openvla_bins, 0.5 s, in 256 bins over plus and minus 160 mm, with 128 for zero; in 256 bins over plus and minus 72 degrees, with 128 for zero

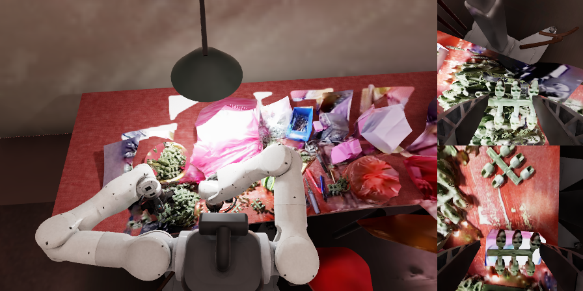R -23 298 1224, 2 49 87, 3 87 -49, 76. L -240 287 1143, 14 67 73, -88 42 -21, 55. Camera 1258, -1 -49 -87

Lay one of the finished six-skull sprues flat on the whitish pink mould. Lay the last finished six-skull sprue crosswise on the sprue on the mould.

145 115 110 127 124 121 245 138 127 129 128 129 131 141
